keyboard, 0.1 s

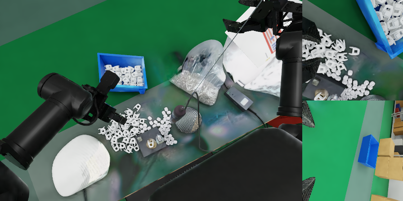R 274 744 502, -63 56 54, 65 1 76, 95. L -123 912 135, 33 94 -6, 80 -31 -51, 32. Camera 981, 0 98 22, 100 0 0

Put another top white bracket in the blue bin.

L> a1 f2 s2 k1 e1 l1
